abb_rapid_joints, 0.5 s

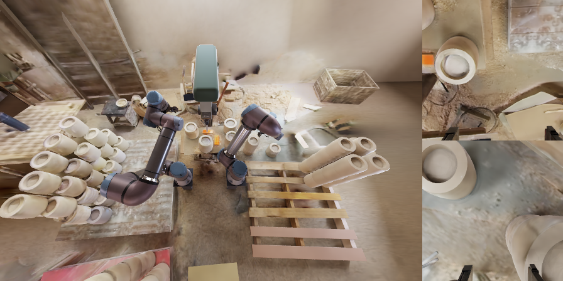R joints 41 -61 112 -141 -90 -82, 458 -562 297, 0 0 -100, -55 83 0, 60. L joints 73 -125 111 -103 -80 -14, 382 298 750, 48 2 -88, -1 100 2, 88. Camera -340 -8 1534, 51 -1 -86, -1 -100 0
T_ROB_R: MoveAbsJ [40.6,-61.3,112.3,-140.8,-90.4,-82.3], vmax, fine, tool0;
T_ROB_R: g_MoveTo 60.2;
T_ROB_L: MoveAbsJ [72.9,-125.4,111.2,-102.9,-80.4,-14.4], vmax, fine, tool0;
T_ROB_L: g_MoveTo 87.6;

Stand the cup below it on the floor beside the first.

T_ROB_R: MoveAbsJ [43.5,-66.1,114.9,-138.6,-90.4,-90.7], vmax, fine, tool0;
T_ROB_R: g_MoveTo 60.0;
